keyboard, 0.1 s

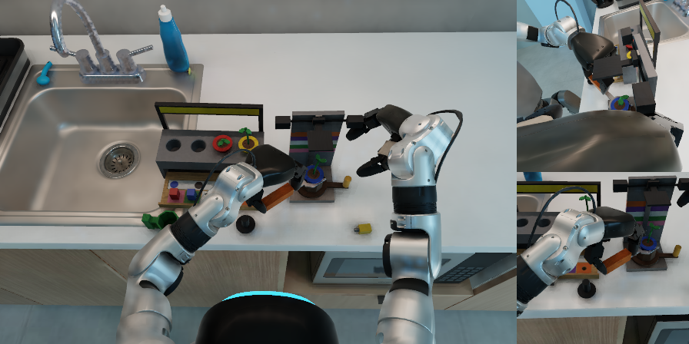R 161 562 380, -87 48 -14, 0 27 96, 92, tips -44 27 119, -49 131 116, -61 44 48. L 30 653 331, 26 90 -35, 82 -2 57, 67, tips 43 46 124, 46 122 118, 60 45 47. Camera 722, -2 86 51, 100 2 0

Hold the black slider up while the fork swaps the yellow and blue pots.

R> z4 L> d1 r1 x13
